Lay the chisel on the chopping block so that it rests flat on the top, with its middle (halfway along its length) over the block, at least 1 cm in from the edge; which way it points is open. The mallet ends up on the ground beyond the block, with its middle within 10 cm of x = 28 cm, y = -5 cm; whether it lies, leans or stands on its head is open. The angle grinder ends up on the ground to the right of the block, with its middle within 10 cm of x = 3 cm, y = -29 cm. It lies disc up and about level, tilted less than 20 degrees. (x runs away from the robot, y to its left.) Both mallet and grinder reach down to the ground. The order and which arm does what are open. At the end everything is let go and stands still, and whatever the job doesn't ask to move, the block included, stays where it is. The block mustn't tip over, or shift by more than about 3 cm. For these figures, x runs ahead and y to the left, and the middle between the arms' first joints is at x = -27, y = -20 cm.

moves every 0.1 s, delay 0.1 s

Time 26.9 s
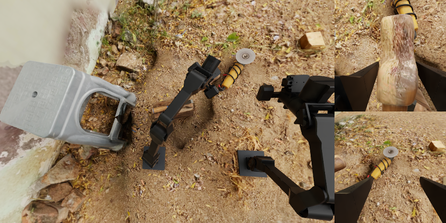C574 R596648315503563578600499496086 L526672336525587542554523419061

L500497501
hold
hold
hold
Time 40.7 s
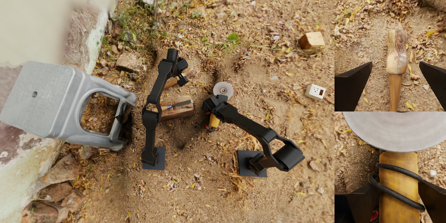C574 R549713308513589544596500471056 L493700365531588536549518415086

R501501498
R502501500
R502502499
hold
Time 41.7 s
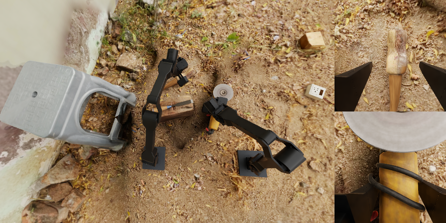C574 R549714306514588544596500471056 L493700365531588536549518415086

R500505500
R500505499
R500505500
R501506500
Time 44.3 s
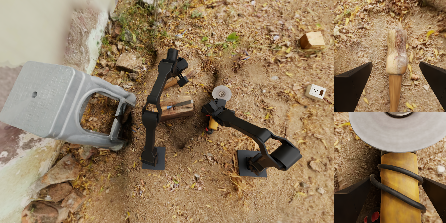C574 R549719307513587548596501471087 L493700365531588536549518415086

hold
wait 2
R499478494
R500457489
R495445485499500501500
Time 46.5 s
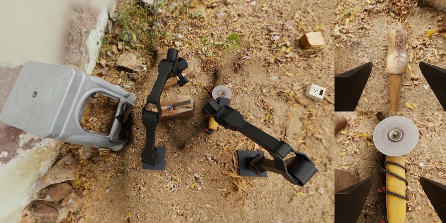C574 R547697300513588546596501471086 L493700365531588536549518415086

done
